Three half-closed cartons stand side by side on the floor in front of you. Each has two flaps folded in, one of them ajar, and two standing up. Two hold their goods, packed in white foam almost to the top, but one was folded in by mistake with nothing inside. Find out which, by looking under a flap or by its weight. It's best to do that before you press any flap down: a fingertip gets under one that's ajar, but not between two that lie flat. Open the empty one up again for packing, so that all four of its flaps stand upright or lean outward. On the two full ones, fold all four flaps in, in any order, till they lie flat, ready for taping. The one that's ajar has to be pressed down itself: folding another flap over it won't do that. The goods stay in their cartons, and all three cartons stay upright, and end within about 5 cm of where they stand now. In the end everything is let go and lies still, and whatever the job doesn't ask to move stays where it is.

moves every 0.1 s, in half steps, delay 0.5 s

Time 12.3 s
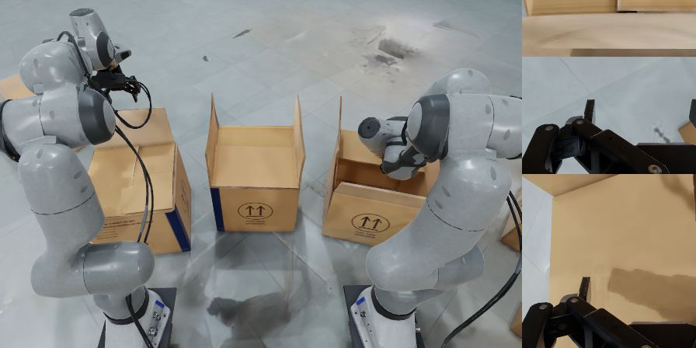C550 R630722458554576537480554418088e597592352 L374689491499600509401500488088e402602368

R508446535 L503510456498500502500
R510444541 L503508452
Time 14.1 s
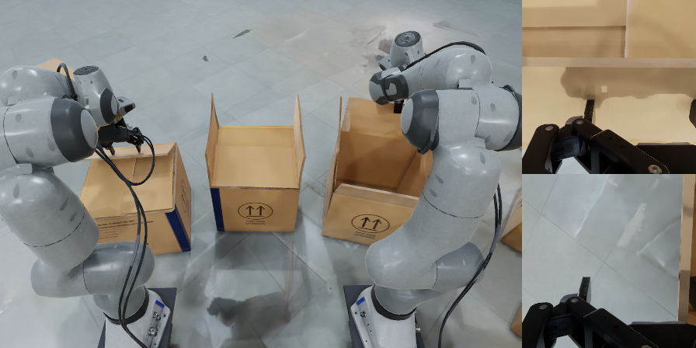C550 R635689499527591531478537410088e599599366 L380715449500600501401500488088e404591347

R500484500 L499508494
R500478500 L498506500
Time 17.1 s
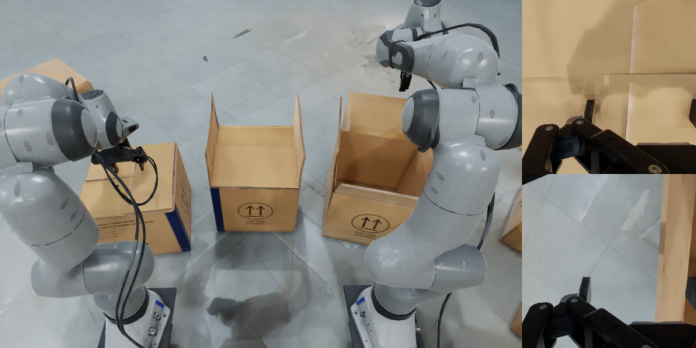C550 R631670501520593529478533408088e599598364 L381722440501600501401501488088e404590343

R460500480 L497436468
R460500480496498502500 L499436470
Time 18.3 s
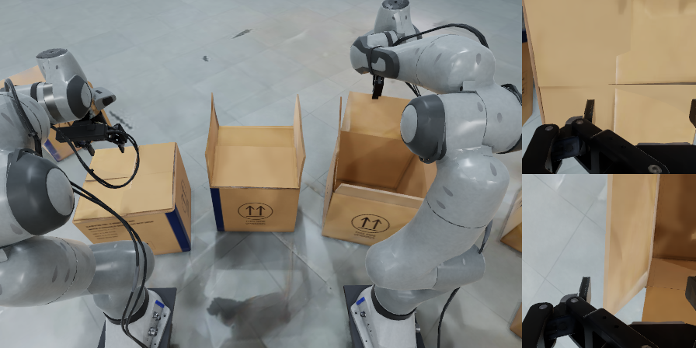C550 R604671491516596524482527406088e594594356 L382680422501600501401501488088e409589307

R444502476 L499490494
R439502473496498502500 L498508502
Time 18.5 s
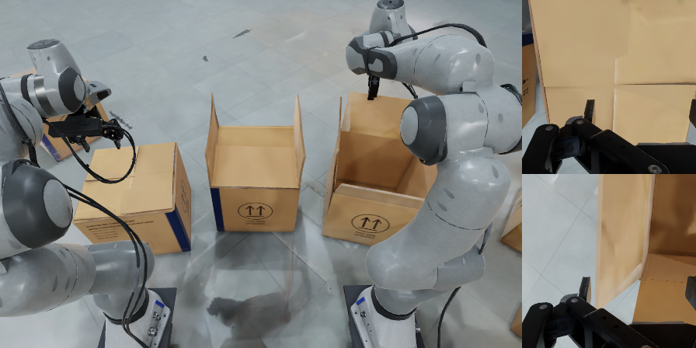C550 R600671490516596523482526405088e593593355 L382673420501600501401501488088e410590303

R439500471496498502500
R443502472494498501500
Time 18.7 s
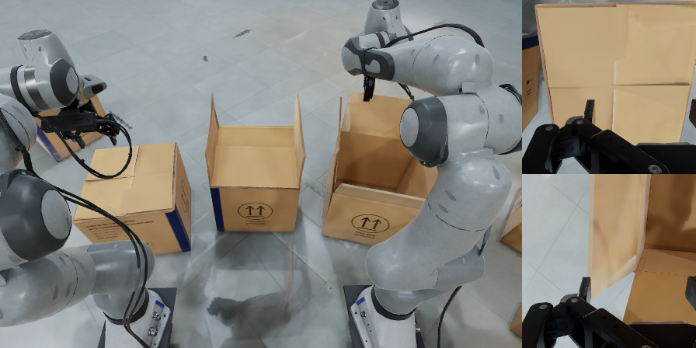C550 R594671487514596523483525405088e592593353 L382666416501600501401501488088e410591299

R440502475
R440502475496498502500
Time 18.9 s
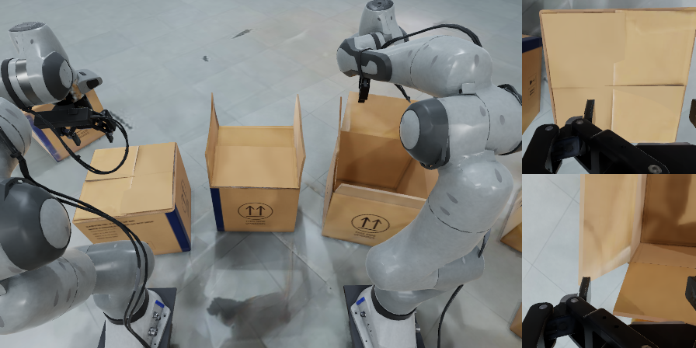C550 R589672486514597521483524404088e592592353 L382665416501600500401501488088e410591299

R441500473
R441500473496498502500
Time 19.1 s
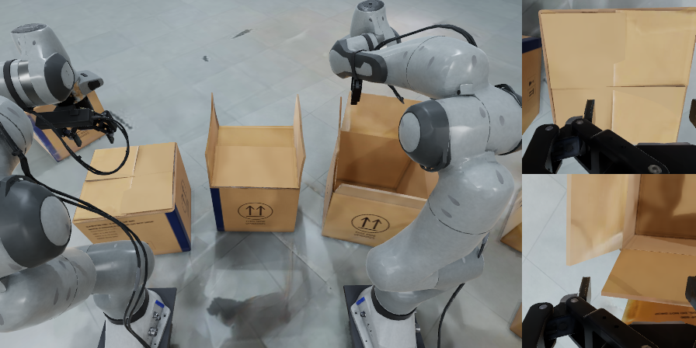C550 R583672483513597520484522404088e591592352 L382666416501600500401501488088e410591299

R441502473496498502500
R441502473496498502500
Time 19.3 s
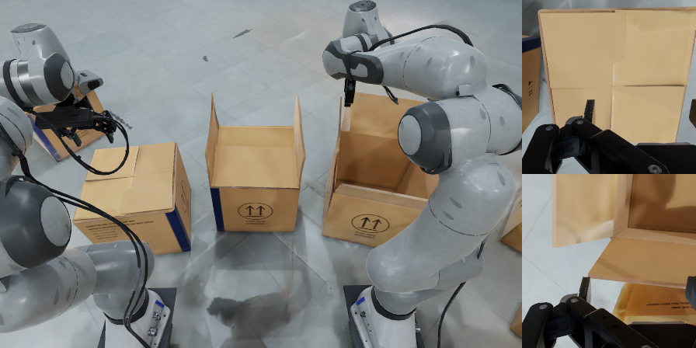C550 R576672481512598519485520403088e590592351 L382665416501600500401501488088e410591299

R441500473496498502500
R439500473496498502500
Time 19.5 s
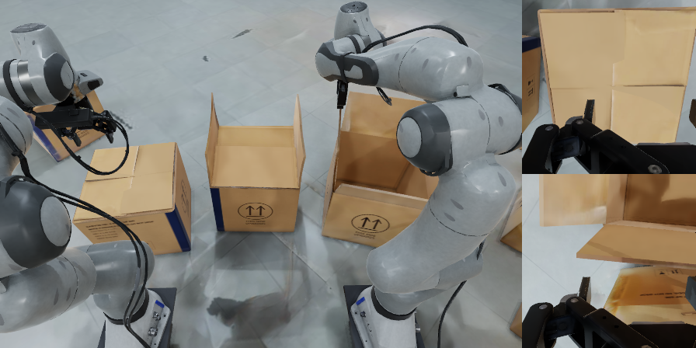C550 R570673478511598518486519403088e589592350 L382665416500600500401500488088e410591299

R440500475496498502500
R442502478496500502500
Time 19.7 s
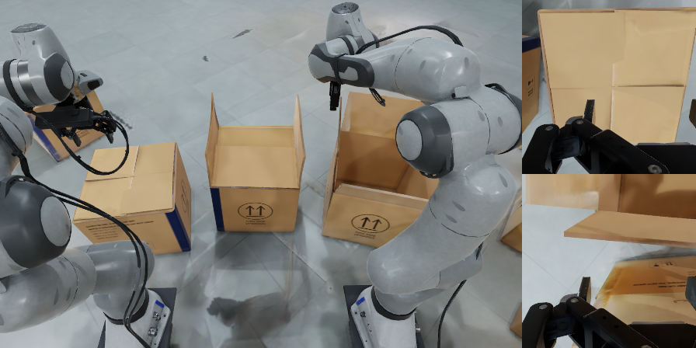C550 R561673475510598516488517402088e588592350 L381665416500600500401500488088e410591299

R440504477494500501500
R440510481494498501500
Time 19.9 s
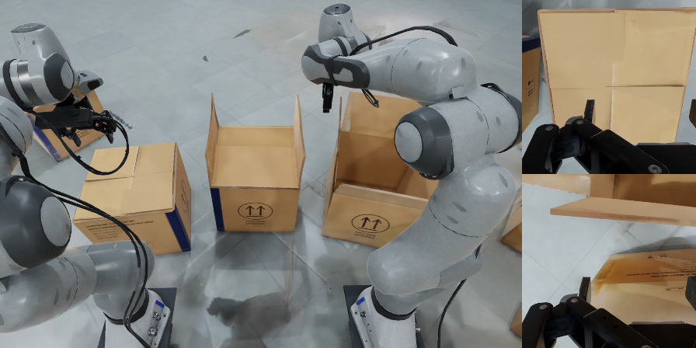C550 R555673472509599515489516402088e587592349 L381665416500600500401500488088e410591299

R439514483496498502500
R441522488496498502500
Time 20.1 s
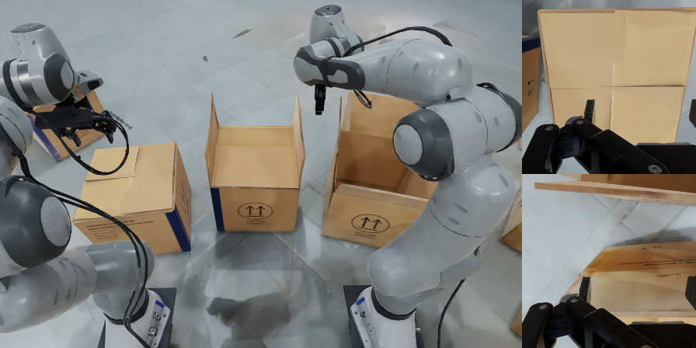C550 R550673470508599514489515402088e586592349 L382665416500600500401500488088e410591299

R441524490496498502500
R444528496496498502500
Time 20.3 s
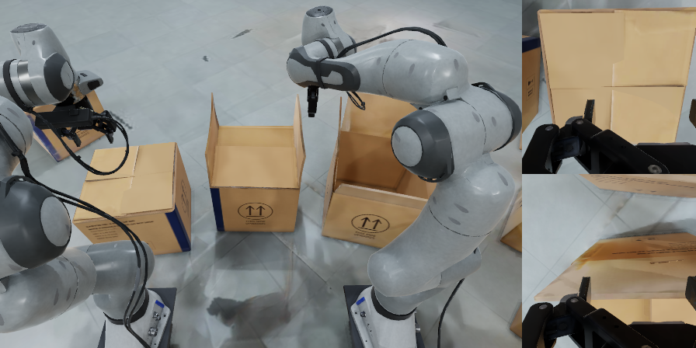C550 R543674468507599512490513401088e585592350 L382665416500600500401500488088e410591299

R446532498496498502500
R449538503496498504500
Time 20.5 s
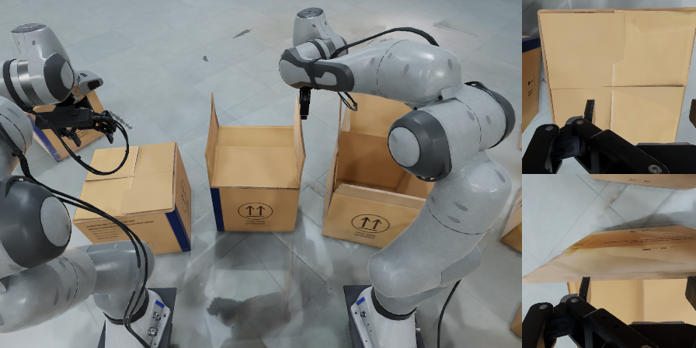C550 R535676466506599510491511401088e583593352 L382665416500600500401500488088e410591299

R449542505496498504500
R453542507496498502500
